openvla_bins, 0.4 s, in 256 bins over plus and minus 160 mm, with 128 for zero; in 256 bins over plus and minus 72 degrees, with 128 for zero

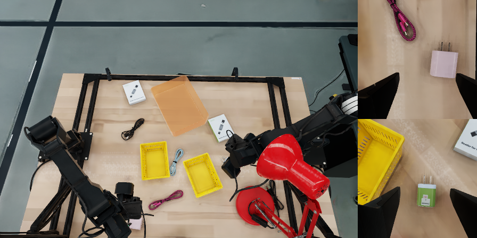R 208 151 964, -35 24 90, 64 -64 42, 59. L -177 339 882, 26 41 87, -5 91 -41, 68. Camera 1023, 0 -43 -90

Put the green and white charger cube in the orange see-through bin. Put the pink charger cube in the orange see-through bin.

126 135 135 126 140 129 181 128 153 125 127 117 137 212
